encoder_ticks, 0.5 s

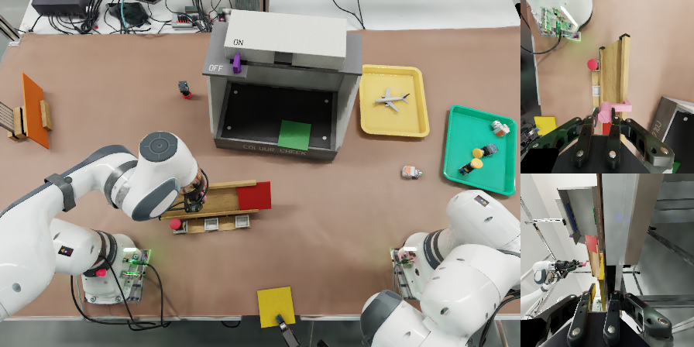R joints 124 68 20 -93 -86 67 -108, -204 -31 5, 85 53 1, 2 0 -100, 30. L joints -19 -41 -49 -158 -36 124 -134, 150 203 208, -1 -1 -100, 100 9 -1, 26. Camera -88 16 1042, 35 1 -94, 0 -100 -1
3461,2819,2273,987,1073,2811,822,30,1836,1577,1485,251,1638,3460,524,26

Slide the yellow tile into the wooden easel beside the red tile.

3461,2818,2273,986,1073,2812,822,0,1842,1595,1470,245,1634,3483,525,0
